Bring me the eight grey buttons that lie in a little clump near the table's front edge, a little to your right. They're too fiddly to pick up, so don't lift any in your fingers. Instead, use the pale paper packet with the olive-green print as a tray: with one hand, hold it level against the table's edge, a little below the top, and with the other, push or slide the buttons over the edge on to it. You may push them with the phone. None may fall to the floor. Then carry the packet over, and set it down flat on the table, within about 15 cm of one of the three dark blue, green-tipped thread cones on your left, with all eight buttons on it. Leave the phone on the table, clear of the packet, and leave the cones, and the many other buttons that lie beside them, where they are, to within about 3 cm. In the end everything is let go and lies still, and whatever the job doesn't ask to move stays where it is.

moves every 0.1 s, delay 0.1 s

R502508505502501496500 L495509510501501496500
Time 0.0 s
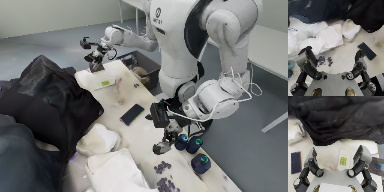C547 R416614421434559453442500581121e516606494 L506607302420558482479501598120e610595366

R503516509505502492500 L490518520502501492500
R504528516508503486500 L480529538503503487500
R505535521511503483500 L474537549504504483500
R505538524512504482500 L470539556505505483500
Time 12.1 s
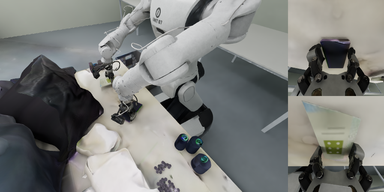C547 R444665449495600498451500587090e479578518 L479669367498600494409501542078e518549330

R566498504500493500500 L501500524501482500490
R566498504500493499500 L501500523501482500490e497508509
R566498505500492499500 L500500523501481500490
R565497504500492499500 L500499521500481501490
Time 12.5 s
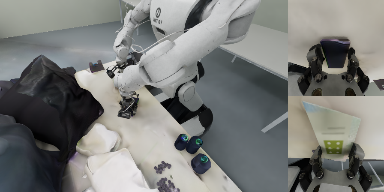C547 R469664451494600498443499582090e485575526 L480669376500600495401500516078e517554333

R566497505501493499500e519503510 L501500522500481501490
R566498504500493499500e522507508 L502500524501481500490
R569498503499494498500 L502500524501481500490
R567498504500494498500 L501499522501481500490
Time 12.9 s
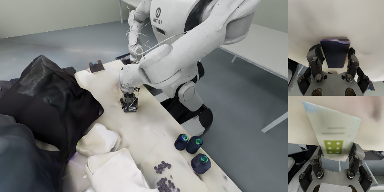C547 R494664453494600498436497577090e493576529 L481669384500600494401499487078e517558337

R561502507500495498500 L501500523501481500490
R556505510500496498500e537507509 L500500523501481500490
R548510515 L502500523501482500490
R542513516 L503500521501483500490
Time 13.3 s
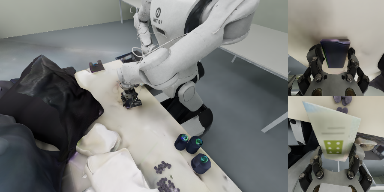C547 R516666457495600498432498573090e503578532 L481669392502600495408499461078e517562340

R526517514 L507500519501488500490
R518519510e528501504 L509500517501492500490e507515503
R508515504e528502503 L509500512501496500490e508514500
R504510502 L508501508
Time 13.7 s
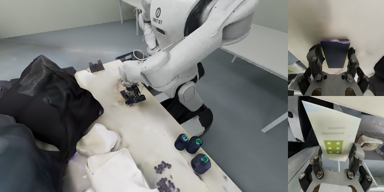C547 R523672461495600498432498573090e511578534 L485670399502600495414499449078e519566342

R500505500 L503500502
R498502499
hold
hold
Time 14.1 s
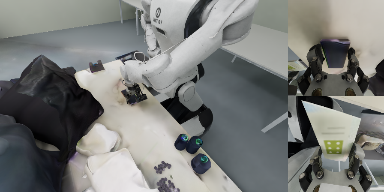C547 R523673461495600499432498573090e514578534 L486670399502600496414500449078e520568342

hold
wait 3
R499506499 L505501503501500500490
R499513499 L509503506502500501490
R499523500e521508495 L516503511
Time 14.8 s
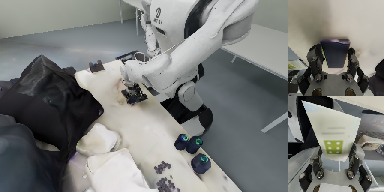C547 R523676460496600498432498573090e516580533 L487670400501600497414500449078e520568342

R499530500e526510493 L522504513502500501490
R499528501 L523503513
R497523498 L522503511
R491512492 L519502510
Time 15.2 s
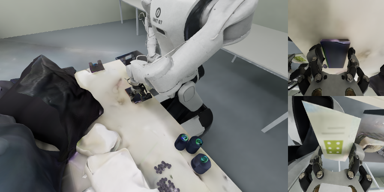C547 R522686460496600498432498573090e522584530 L494671405500600499415499448078e522570341

R487504489e508508492 L518501510
R483499487e508507493 L516501509
R482498488 L516501510
R484498491 L516501509
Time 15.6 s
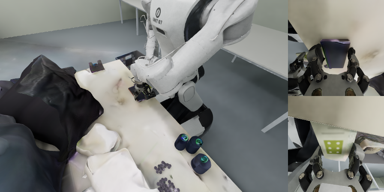C547 R517687455496600499432499573090e523587527 L500671408500600499415499448078e523572342

R486498492 L516500510
R493499496 L515500509
R497499498e507501499 L515501509
R501500501e509499500 L514501508
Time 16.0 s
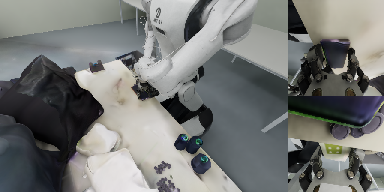C547 R513687453495600498432498573090e523588525 L506671411500600499415499448078e523573343

R504500503 L513501508
R504500503 L511500507
R503500503 L511500506
R502499502 L501501500
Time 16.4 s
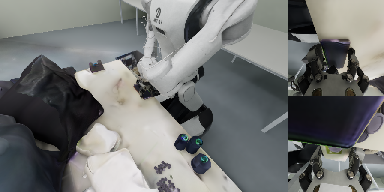C547 R514687454495600498432498573090e525588525 L510671414500600499415500448078e523574344

R501499502 L492501495
R499499504e506497503 L479500487
R498500508e506495504 L471500482
R497499512 L467500479
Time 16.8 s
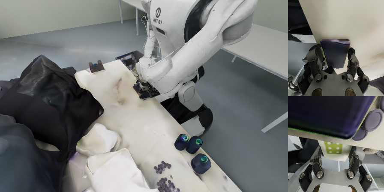C547 R513687455495600498432498573090e525587526 L504671410501600499414500449078e523573343

R495499515 L468500480
R494499514 L471500490
R496499511 L473500499
R499499505 L477499516
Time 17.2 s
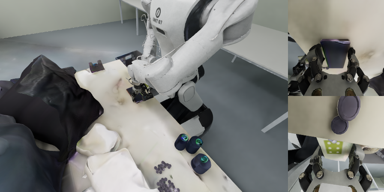C547 R512687460495600498432498573090e525584529 L493671406501600499414500449078e521571344

R500500503 L479499525
L492499527
L501500522
L511501517
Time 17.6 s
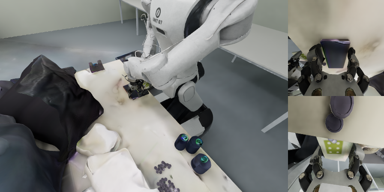C547 R511687460495600498432498573090e525584529 L488671415500600499414500449078e519572351

L516501514
L520501512
L520500512
L518500510
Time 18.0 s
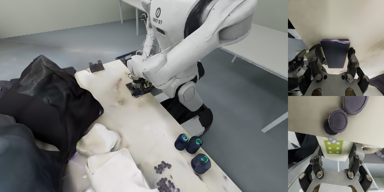C547 R512687461495600498432498573090e525584529 L495671419500600499415500448078e519573353

L515501509
L508501505
L503501502
L501500500
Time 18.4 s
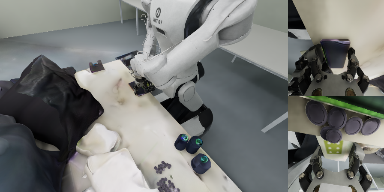C547 R512687461495600498432498573090e525584529 L498671422500600499414500448078e520574353

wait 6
R502500497 L503500494
R504500494 L507500488
R505500492 L510501480
R504500492 L511501478
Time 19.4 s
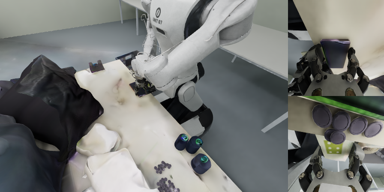C547 R513686459496600498432498573090e526584529 L501671418500600499414500449078e521574350

R502500495 L511500488
R501501498 L510500500
L509500506
L509501505
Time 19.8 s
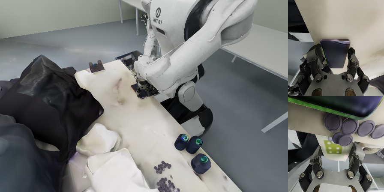C547 R513686458496600498432498573090e526585528 L504671415500600499414499448078e522574347

R501500500 L509500505
R503500501 L509500505
R504500503 L509500506
R505500504 L509500505
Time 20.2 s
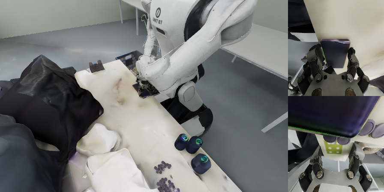C547 R514686458495600498432498573090e526585528 L507671417500600499414499448078e522574347

R503500503 L500500499
L491501493
R498500503 L479501491
R497500506 L472500493
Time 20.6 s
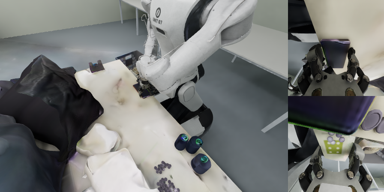C547 R515687459496600498432498573090e526584529 L505671415501600499414500449078e521574348

R494500510 L472499509
R492500513 L476499523
R492500512 L490499528
R494500510 L500500524
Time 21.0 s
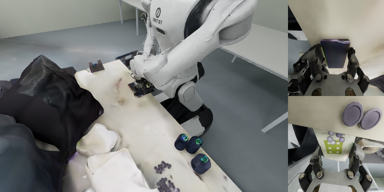C547 R512687464495600498432498573090e525582531 L496671422500600499414499449077e520574353

R498500505 L503500513
R499500502 L502500504
L500501499
hold
